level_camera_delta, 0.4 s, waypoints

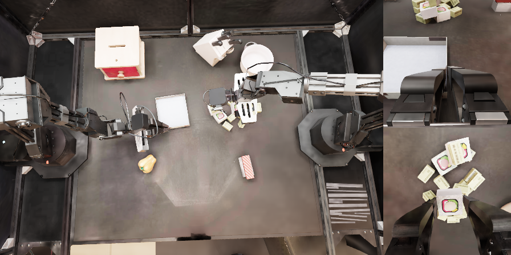R 146 820 251, -14 99 1, -12 -3 99, 36. L -89 890 196, 89 43 14, 15 -1 -99, 1. Camera 917, 0 98 22, 100 0 0

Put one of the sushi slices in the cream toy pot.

R569488652507463515489 L500500500500500500499
